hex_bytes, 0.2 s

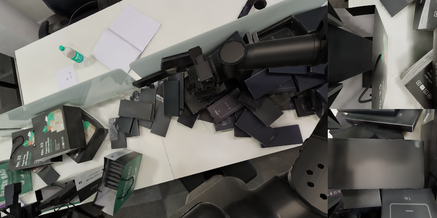R 59 707 151, 8 99 -12, 96 -4 28, 106. L -667 641 -372, 2 100 -7, 95 1 32, 94. Camera 877, -18 98 9, 98 18 0

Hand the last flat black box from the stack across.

80D80C8B27FE7F97F800D80F8009908008008002CF
